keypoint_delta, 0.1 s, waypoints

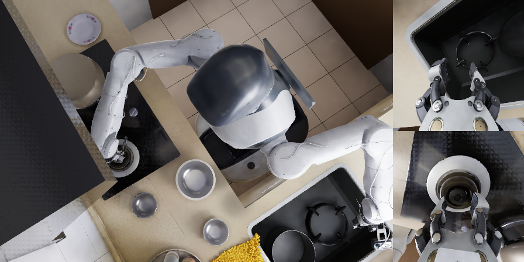R -370 1330 139, -6 99 -13, -93 0 38, 58. L 717 1328 -154, 18 91 -37, -98 13 -15, 49. Camera 1574, 0 98 20, 100 0 0

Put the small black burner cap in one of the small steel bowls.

R501513501480499511526500492 L499499500497501499506499501
